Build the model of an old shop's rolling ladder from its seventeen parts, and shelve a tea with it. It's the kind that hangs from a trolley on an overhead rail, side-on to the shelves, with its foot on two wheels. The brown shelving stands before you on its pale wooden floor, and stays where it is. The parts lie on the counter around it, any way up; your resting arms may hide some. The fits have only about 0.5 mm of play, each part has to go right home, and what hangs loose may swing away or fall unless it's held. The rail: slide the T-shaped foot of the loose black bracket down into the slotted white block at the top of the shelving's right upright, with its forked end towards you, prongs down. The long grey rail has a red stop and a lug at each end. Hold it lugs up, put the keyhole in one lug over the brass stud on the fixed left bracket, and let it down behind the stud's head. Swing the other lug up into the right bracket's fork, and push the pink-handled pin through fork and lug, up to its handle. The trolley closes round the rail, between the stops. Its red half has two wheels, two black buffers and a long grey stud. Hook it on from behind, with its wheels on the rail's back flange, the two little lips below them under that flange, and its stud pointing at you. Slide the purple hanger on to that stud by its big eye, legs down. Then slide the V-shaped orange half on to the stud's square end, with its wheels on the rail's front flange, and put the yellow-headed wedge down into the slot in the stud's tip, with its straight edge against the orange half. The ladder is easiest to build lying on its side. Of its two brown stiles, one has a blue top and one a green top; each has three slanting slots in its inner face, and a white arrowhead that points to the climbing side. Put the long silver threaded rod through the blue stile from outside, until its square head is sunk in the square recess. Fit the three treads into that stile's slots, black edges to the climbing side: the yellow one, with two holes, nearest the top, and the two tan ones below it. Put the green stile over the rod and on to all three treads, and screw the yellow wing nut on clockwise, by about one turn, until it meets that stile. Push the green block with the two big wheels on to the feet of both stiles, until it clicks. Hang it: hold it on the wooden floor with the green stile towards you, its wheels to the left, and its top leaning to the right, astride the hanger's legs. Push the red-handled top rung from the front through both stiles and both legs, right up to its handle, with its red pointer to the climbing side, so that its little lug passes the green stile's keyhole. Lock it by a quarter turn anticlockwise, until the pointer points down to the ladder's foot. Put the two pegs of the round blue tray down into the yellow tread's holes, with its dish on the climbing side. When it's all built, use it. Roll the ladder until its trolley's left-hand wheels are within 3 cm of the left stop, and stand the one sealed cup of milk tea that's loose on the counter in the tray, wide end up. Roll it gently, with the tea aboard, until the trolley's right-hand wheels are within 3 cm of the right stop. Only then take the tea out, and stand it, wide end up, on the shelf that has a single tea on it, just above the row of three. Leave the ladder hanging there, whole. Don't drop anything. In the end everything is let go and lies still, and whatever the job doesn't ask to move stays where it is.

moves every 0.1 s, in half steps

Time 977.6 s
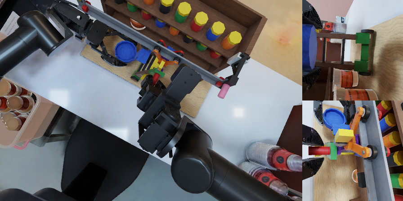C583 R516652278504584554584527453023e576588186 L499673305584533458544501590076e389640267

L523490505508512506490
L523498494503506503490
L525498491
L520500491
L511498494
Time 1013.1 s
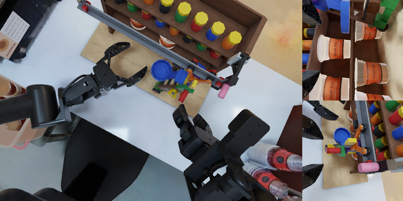C583 R538634253504584554584527453049e577581145 L505661302580513558441500581089e372651241

hold
hold
hold
hold
hold
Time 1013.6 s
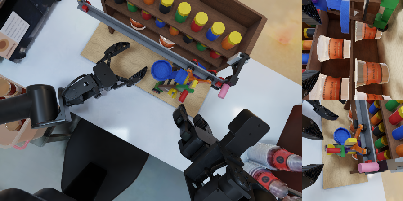C583 R538634253504584554584527453049e577581145 L505661302580513558441500581089e372651241

done
